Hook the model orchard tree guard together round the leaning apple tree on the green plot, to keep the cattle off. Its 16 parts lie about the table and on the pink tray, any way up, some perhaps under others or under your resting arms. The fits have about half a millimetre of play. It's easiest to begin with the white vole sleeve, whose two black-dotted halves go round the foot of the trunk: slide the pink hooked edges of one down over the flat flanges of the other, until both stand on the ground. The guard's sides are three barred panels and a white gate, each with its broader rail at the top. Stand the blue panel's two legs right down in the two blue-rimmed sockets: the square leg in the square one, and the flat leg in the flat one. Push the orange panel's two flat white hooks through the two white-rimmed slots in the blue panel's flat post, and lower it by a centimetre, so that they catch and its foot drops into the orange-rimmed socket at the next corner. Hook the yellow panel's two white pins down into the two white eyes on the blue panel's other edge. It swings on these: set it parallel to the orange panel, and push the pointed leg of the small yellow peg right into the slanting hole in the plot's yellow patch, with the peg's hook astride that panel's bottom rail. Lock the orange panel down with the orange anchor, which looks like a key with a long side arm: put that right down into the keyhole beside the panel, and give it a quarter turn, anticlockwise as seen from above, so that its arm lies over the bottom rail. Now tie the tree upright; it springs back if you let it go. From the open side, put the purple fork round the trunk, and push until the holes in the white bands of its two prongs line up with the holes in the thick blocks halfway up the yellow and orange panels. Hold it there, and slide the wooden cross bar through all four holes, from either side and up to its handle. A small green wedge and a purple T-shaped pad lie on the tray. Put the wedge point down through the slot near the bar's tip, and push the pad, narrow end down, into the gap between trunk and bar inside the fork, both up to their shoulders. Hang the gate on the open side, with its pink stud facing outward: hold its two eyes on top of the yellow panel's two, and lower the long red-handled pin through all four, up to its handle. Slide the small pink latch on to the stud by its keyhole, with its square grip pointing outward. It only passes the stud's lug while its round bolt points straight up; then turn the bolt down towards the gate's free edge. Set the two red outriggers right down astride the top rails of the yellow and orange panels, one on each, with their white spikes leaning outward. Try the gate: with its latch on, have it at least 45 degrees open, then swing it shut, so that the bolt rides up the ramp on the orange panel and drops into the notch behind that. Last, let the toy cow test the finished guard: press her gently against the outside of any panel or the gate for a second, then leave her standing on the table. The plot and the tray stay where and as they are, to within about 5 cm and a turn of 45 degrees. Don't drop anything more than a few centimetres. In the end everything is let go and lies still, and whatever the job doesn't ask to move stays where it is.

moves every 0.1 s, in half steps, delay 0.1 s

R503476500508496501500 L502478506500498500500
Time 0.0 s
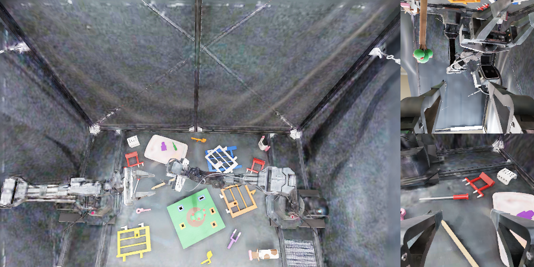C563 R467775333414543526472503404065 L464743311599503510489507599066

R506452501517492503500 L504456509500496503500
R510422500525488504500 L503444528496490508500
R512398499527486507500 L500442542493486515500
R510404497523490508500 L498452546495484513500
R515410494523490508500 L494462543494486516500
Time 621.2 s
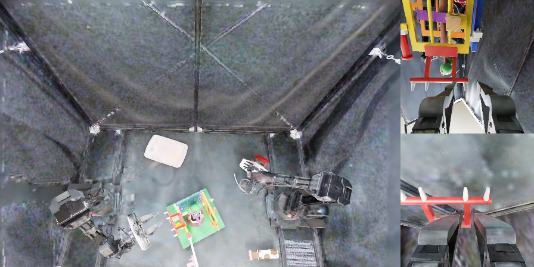C563 R585792353524580555584512447008 L468757284580483558443510581030

R469458490511536522493 L475500545472470515500
R467460489511536522493 L480498541470472514500
R468462486511536522493 L485496538469474515500
R470464485511536522493 L490496537467474516500
R470464482512534521493 L493492535464478516500
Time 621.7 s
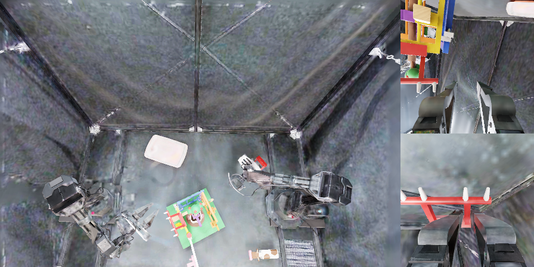C563 R581785350529579554561528426008 L463756293566507575425520563030

R470466482512534521493 L497488534463478514500
R469466481512536521493 L498490538463480514500
R470466479512536521493 L497494541464480516500
R471468477512536521493 L494500546463480514500
R470468475512536521493 L493502549465480513500
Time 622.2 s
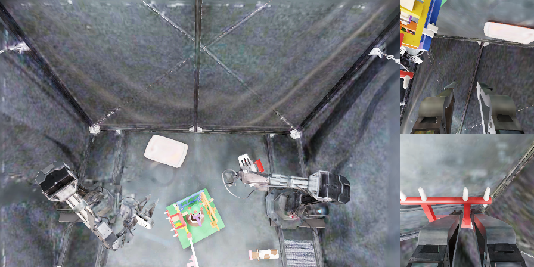C563 R578779346533578553535542416008 L462755301552533579415526545030

R470468475512536521493 L492504550464480511500
R469468473512536521493 L490504551463480510500
R470468472512536521493 L495502531476488505500
R472468471514536520493 L501500512490496503500
R472466471515536521493 L507500495
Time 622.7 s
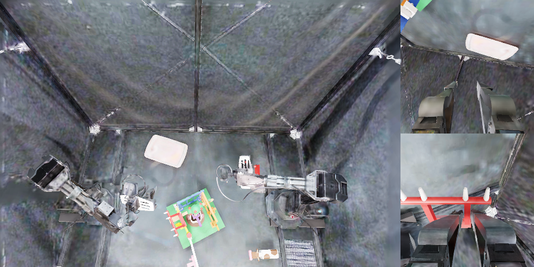C563 R574774339539578549499554416008 L458755312537555575408529525030

R471468469515534521493 L508500494
R471468469514534520493 L509500496
R471468469514536520493 L508500497
R471466467515536521493 L509498496
R471468467515536521493 L508500497
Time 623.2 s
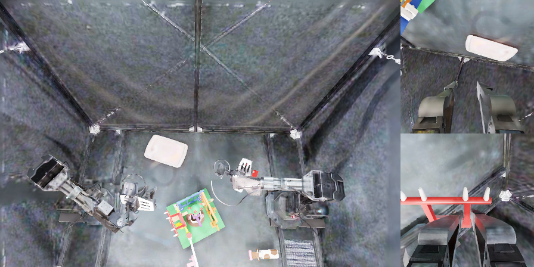C563 R571768333543577546468561428008 L459755312538556574408529525030

R470468465515536521493 L508500497
R471468467517536520493 L508500497
R472470468516532518493 L508500497
R475472471513528518493 L508500497
R478476476510522515493 L508500497
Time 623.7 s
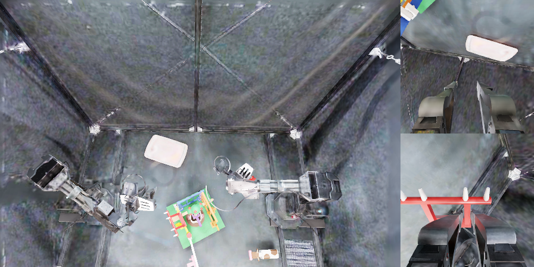C563 R567764326547577543443564448008 L459755311538556574408529525030

R482482486505512511493 L506500498
R482482488505510511493 L503500498
R481482487507512510493
R481482484508512511493
R481482484508512511493
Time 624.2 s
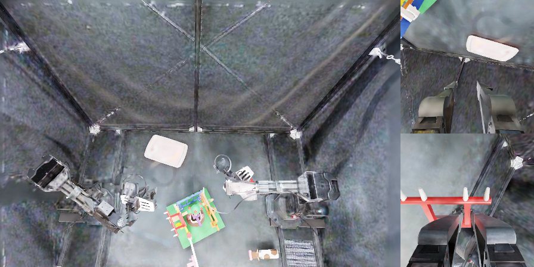C563 R565762323548577541435563458008 L459755311538556574408529526030

R482482486507514513493
R483484490504510509493
R488488494502504506493
R489490495
R489490498502500506493
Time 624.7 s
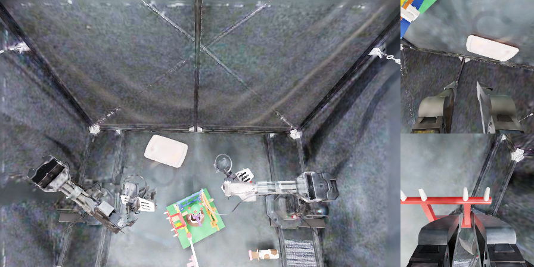C563 R564761321548578540431562464008 L459755311538555574408528526030

R489490498
R489490498
R489490498
R489490498
R489490498
R492492499
R496496501
R498496501
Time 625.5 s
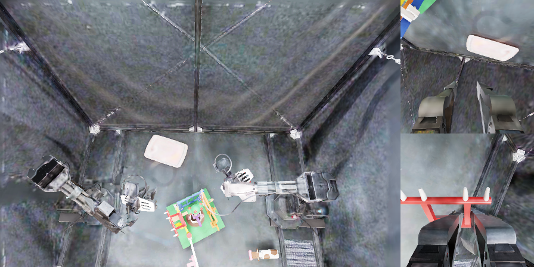C563 R563760321547579540429561464008 L459755311538555574408528526030

R500498500
hold
R497494495502506503493
R493490487506514505493
R490490483507518507493
R490490483506518508493
R485486479509524513493
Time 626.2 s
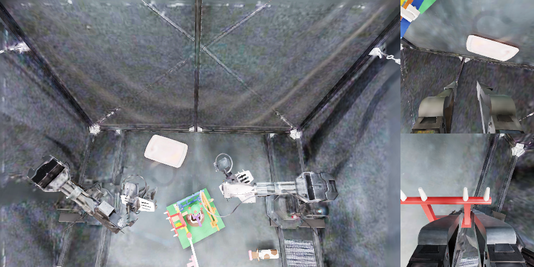C563 R561758319547579540423559474008 L459755311538555574408528526030

R480482472512532516493
R480482468513534515493
R478482469513536515493
R476482470512536516493
R476482470512536516493
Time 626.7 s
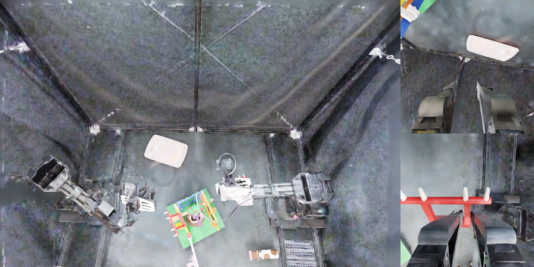C563 R557754313548580536414551501008 L459755311538555574408528526030

R473484470511536519493
R472484471510536517493
R469486473510536517493
R468486476510536517493
R468488479508536519493
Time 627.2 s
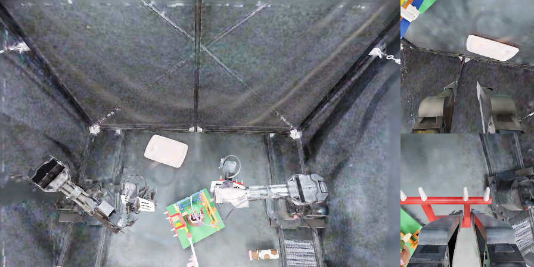C563 R550751307546584530412536532008 L459755311538555574408528526030

R464488481508536521493
R462490481507536520493
R462492481507536520493
R462492481507536520493
R462492478504536519493
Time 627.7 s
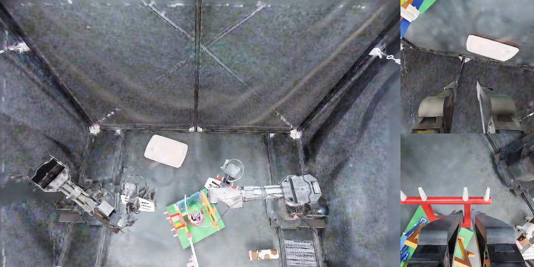C563 R541749303540589524424517562008 L459755311538555574408528526030

R461492476504536519493
R463492475504536519493
R463494472503536518493
R465494468503536518493
R476496477501522512493
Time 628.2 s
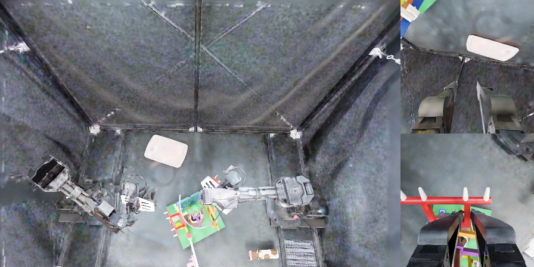C563 R533748298533593518443505582008 L459755311538555574408528526030

R487500475499512506493
R491504474498508504493
R493506473498508504493
R493504476500506503493
R495502479500504503493
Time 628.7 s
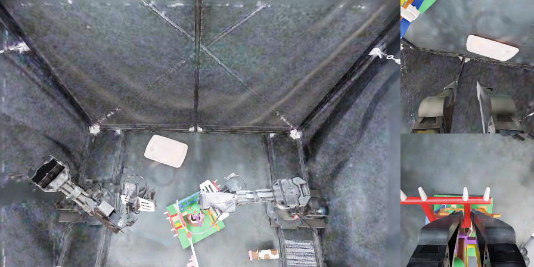C563 R529749293531594515453501588008 L459755311538555574408528526030

R494502482500504503493
R496502483498504504493
R497502482498504504493
R500502486
R500500490
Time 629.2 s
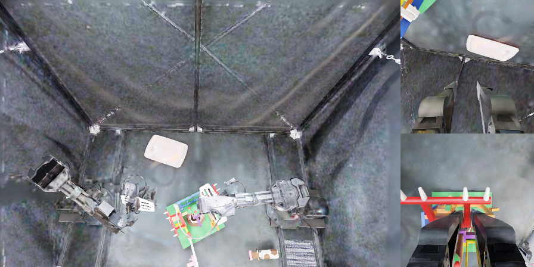C563 R528750290529595514457500590008 L459755311538555574408528526030

R501500494
R502498496
R503498498
R503498498
R503498498
R503498498
R503498498
R503498498
R503498498
R503498498
R502498499
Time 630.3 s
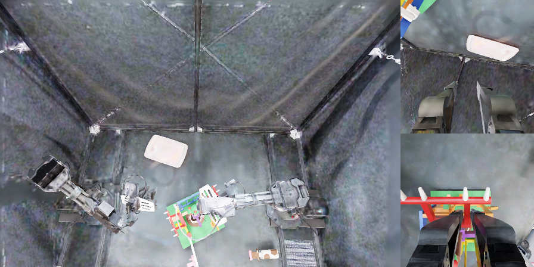C563 R528750289529595514457500590008 L459755311538555574408528526030

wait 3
R503504500
R503510500
R503510500
R503508500
R506512501
R506508501
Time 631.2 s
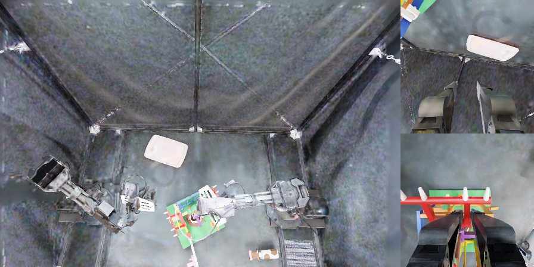C563 R528753289529595514456501590008 L459755311538555574408528526030

R504506499
R503506500
R503508500
R503506500
R504504499
